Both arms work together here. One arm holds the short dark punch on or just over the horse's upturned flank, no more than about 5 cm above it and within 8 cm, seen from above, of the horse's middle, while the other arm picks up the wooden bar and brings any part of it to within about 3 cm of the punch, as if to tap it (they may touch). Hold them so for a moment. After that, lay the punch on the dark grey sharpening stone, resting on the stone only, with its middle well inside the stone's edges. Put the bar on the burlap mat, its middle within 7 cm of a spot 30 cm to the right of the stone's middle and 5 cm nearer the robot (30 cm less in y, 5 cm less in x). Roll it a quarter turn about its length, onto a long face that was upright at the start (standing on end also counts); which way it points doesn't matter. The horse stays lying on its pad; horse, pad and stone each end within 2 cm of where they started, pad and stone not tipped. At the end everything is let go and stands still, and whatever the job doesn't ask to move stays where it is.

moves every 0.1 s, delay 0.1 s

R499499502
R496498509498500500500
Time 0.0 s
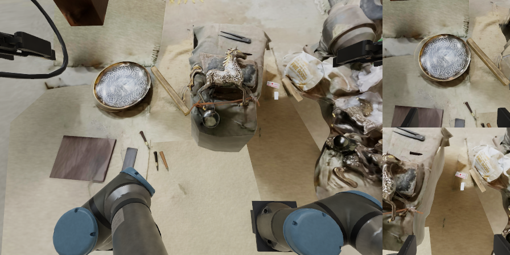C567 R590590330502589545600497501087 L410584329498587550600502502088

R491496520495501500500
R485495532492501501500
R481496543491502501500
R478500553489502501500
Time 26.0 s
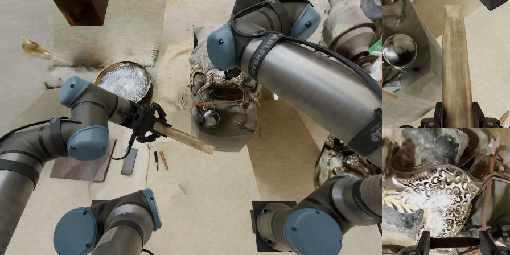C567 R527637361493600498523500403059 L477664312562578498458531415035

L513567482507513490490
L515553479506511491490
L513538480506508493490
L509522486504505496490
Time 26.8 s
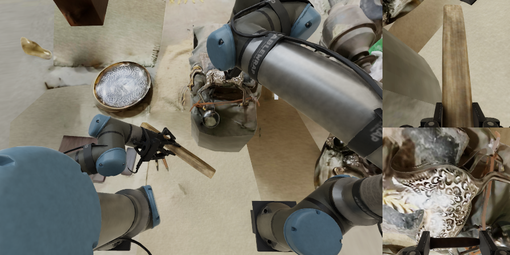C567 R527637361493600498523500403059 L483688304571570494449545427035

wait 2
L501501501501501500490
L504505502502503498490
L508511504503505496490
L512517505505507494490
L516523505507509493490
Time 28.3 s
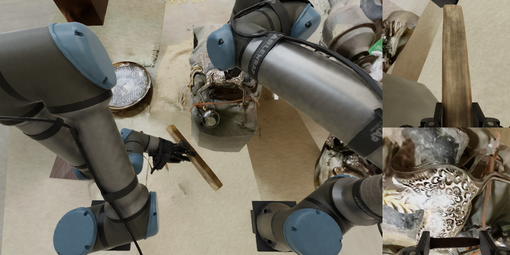C567 R527637361493600498523500403059 L501714300585551486448575459035

L514519485505505494490
L509511490504503497490
L505505495
L502501498
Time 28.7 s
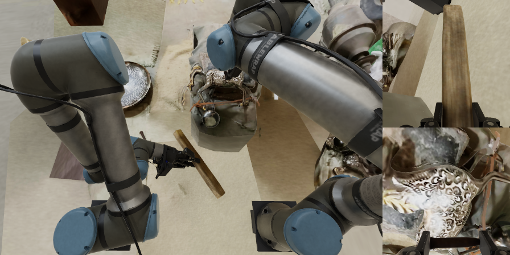C567 R527637361493600498523500403059 L505719297587547485450580466035

L501500498
hold
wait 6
L500506500
L500511500
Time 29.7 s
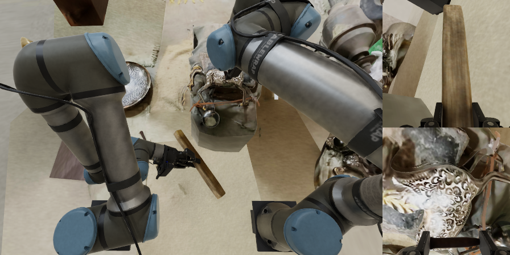C567 R527637361493600498523500403059 L505720296587547485450580466035

L500514500
L500512501
L500509501
L499507501
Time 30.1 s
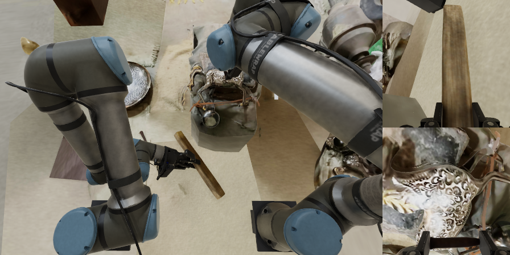C567 R527637361493600498523500403059 L505724296587547485451580466035

L499503501
L499502501
L500499502500500500514
L501498503500500500513
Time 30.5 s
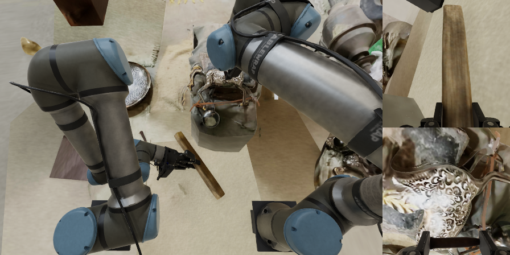C567 R527637361493600498523500403059 L505725296587547484451580466035

L496498501500500500513
L491500499500500500507
L485500497
L485499497
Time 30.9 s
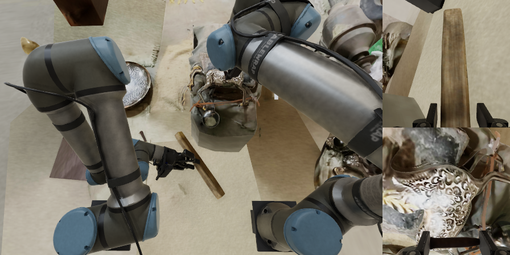C567 R527637361493600498523500403059 L503724295587547484451580465048

L486494499
L489490500
L490486501
L492487501
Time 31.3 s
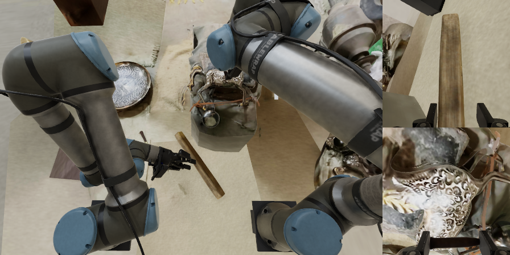C567 R527637361493600498523500403059 L499721295587547484451580465048

L492487502
L492487502
L491486502
L492486501
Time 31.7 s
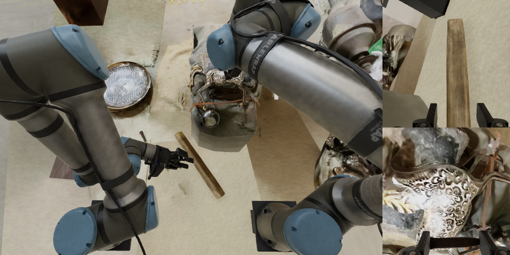C567 R527637361493600498523500403059 L496716295587547484451580465048

L492486501
L492486502
L491485502
L491485502
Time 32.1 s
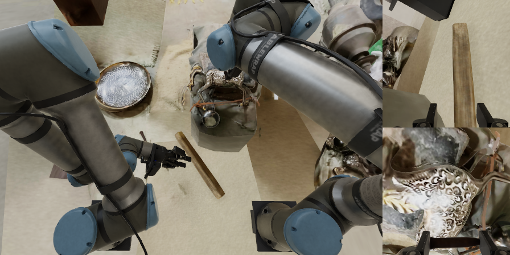C567 R527637361493600498523500403059 L493711296587547484451580465048

L494490501
L497497501
hold
hold
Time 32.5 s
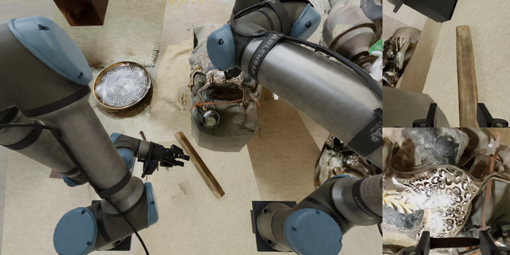C567 R527637361493600498523500403059 L492708296587547484451580465048

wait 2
L505500502
L511501503
L517501503
L517501503
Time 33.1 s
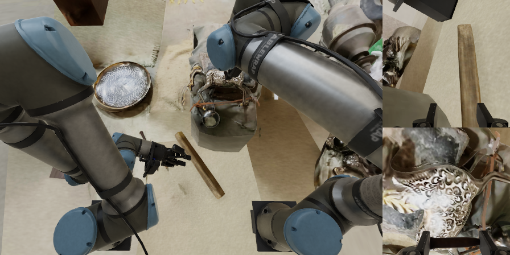C567 R527637361493600498523500403059 L495709297587547484451580465048

L515501503
L515501503
L515502503
L517502503
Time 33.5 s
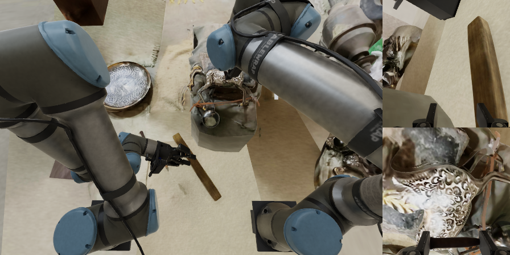C567 R527637361493600498523500403059 L501709297587547484451580465048

L516502504
L516501503
L511501503
L511502502
